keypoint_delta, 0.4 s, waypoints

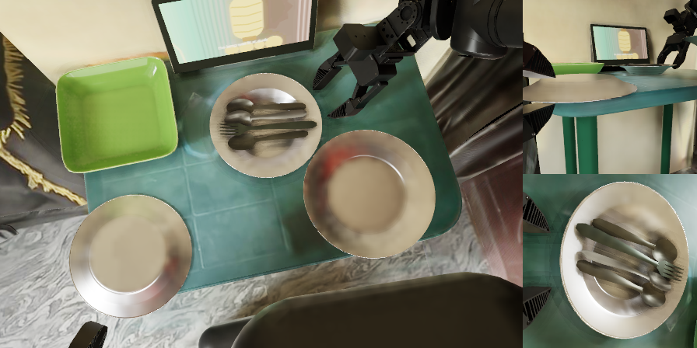R 124 762 354, -52 82 -24, -41 0 91, 57. L -276 761 -60, 32 18 93, -6 98 -17, 28. Camera 783, 0 96 26, 100 0 0

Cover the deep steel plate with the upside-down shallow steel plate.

R500500500501500496497500505 L496501492501494500500503499
